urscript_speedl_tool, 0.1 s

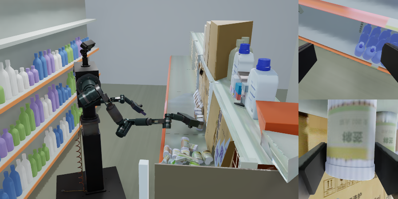R 350 825 1801, 81 37 45, -49 1 87, 49. L -58 1094 2618, 71 67 23, 29 1 -96, 80. Base. Head -31 36. Camera 885, 0 34 94, 100 0 0

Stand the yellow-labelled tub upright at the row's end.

speedl(in_tool([0.000, 0.000, 0.000, 0.00, 0.00, 0.00]), a=5) # right
rq_move(221) # right
speedl(in_tool([0.000, 0.000, 0.000, 0.00, 0.00, 0.00]), a=5) # left
rq_move(0) # left
set_base([0.000, 0.000, 0.00])
set_head([0.00, 0.00])
